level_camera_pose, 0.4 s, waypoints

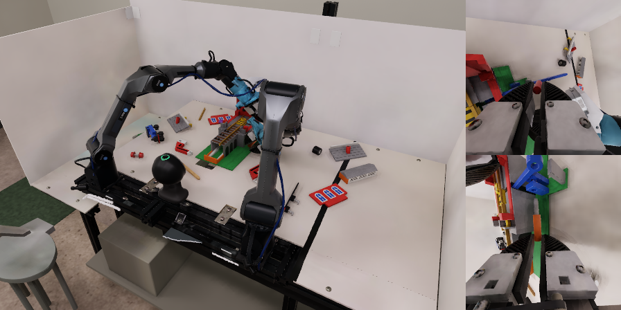R 63 658 1009, -46 68 57, 61 71 -35, 13. L 124 588 1085, 67 73 -11, 53 -57 -63, 12. Camera 840, 0 57 82, 100 0 0
R516664502454568557561571465013 L531647521567573489553443437012

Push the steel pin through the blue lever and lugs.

R516664502454568557561571465000 L530648522565575489553444436000
